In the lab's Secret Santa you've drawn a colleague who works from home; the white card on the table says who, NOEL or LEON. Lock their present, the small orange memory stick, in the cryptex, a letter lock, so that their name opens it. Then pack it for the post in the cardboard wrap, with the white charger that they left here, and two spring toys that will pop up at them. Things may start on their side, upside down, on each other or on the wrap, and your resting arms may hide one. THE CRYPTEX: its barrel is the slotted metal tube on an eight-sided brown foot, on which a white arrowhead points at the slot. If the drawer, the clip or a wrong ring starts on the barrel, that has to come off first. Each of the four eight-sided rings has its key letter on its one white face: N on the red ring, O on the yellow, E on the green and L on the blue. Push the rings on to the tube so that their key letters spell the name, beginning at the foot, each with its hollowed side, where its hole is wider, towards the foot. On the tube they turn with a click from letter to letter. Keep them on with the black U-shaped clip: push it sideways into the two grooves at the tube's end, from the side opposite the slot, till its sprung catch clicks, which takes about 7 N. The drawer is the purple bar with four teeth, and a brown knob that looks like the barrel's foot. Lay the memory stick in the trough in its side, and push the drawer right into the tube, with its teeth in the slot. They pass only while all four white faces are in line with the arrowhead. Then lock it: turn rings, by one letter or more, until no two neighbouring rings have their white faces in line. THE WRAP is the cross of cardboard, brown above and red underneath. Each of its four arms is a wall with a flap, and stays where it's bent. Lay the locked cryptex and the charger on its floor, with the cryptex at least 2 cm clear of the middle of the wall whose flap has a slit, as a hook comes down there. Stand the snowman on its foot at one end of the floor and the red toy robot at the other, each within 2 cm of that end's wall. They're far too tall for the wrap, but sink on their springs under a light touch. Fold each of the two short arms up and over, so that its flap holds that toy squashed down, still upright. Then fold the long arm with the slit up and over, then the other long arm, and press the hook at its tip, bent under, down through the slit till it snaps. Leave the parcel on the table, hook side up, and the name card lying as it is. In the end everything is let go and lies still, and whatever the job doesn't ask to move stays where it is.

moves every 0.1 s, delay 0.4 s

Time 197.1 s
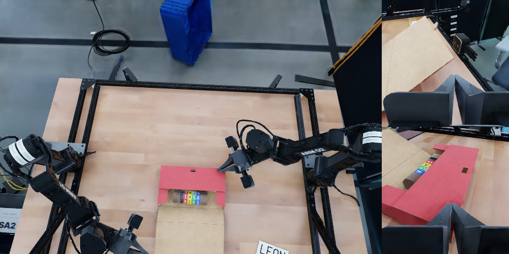C567 R532737301416547473468499595000 L474737232583542464459501409000

R502505500 L513487506
R502504500 L505473512500499500500
R501504501 L504476511
R502504500 L502477513
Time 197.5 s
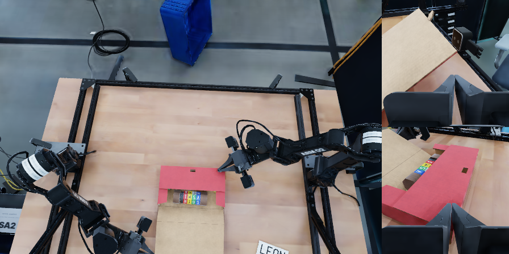C567 R532737301416547473468499595000 L482741230582541461457501410000

R502504500 L502471517499498499500
R501504500 L501473517
R502505501 L500475520500498500500
R502505501 L500475525500497500500
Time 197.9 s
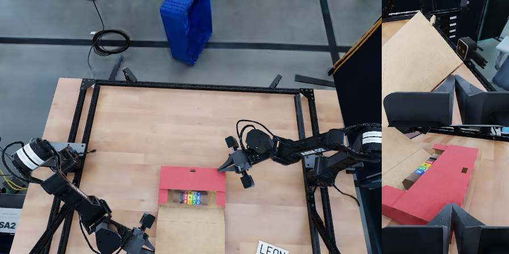C567 R532737301416547472468499595000 L483733234582542461457501410000

R502504501 L500478523
R502505500 L501481525500497499500
R501504500 L501481529500497499500
R502504500 L501484526
